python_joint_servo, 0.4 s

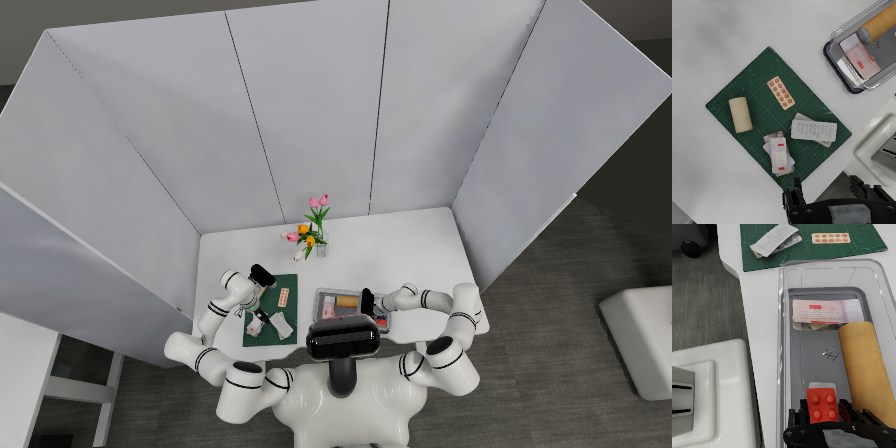R joints 36 92 -156 -74 -107 -32 146, 279 -100 40, 9 39 -92, 97 -22 0, 41. L joints -31 -84 101 103 121 108 -174, 278 279 214, 0 0 -100, -70 -71 0, 61. Camera -110 15 1469, 50 -3 -86, -11 -99 -2
right.servo_j([0.633, 1.601, -2.716, -1.292, -1.869, -0.561, 2.554])
right.gripper.move(0.041)
left.servo_j([-0.537, -1.469, 1.762, 1.801, 2.116, 1.882, -3.038])
left.gripper.move(0.061)

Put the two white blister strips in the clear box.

right.servo_j([0.665, 1.334, -2.645, -1.651, -1.882, -0.689, 2.727])
right.gripper.move(0.040)
left.servo_j([-0.425, -1.643, 1.835, 1.791, 2.376, 1.764, -3.382])
